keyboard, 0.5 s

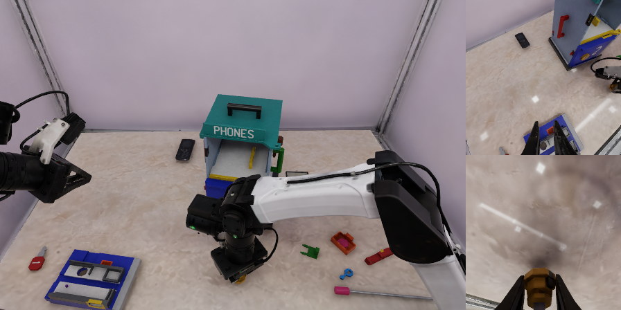R 14 633 336, -1 100 1, 86 0 52, 33. L -287 398 407, 41 67 62, 84 0 -55, 16. Camera 664, 0 65 76, 100 0 0

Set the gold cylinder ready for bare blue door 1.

R> x33 L> x1
